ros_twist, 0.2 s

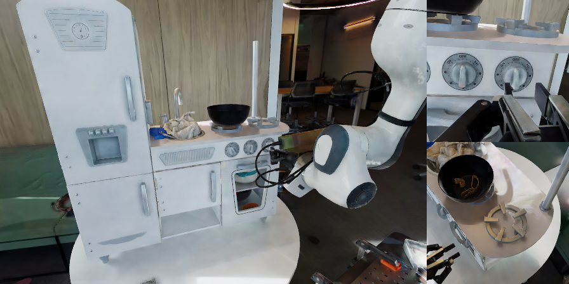R 502 1 185, 96 -28 -6, -27 -96 8, 33. Camera -5 536 453, 83 -45 -31, -48 -87 -3

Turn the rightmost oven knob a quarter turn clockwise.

twist: {linear: {x: 0.000, y: 0.000, z: 0.000}, angular: {x: 0.00, y: 0.00, z: 0.00}}
gripper: {position: 0.033}
